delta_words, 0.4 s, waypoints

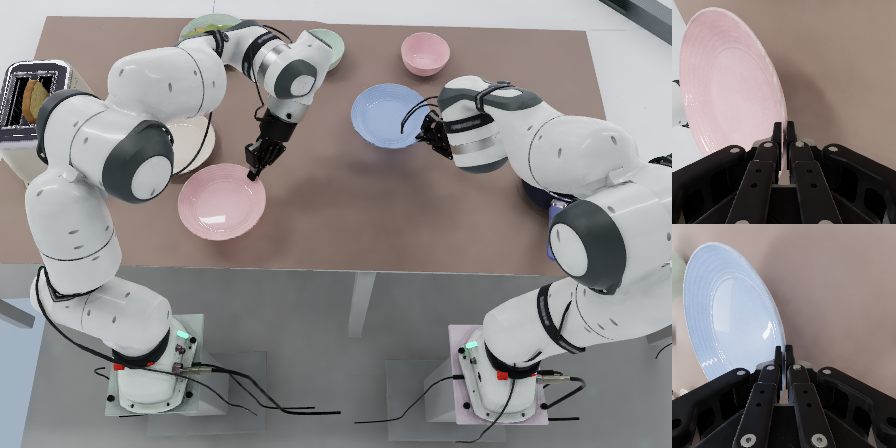R 224 1046 732, -49 75 45, 55 66 -50, 5. L -179 1045 620, -46 74 -50, 50 68 54, 6. Camera 1130, 1 90 43, 100 -1 0

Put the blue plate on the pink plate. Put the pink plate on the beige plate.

R right 1 up 4 near 4 tipaway 0 close 5 L up 3 near 1 tipaway 0 close 6
